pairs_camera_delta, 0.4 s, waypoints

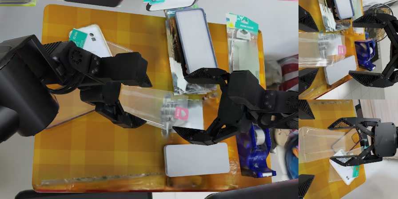R 54 9 806, -82 -5 58, 25 -93 27, 102. L -11 9 823, 56 30 77, -15 95 -25, 73. Camera 903, 27 -20 -94

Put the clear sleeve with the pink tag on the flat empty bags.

R: position x=-6 y=+8 z=-5 rotation rx=+0.5 ry=-0.2 rz=-3.6 | L: position x=-1 y=+0 z=+6 rotation rx=+0.0 ry=+0.4 rz=+1.6 grip=-1
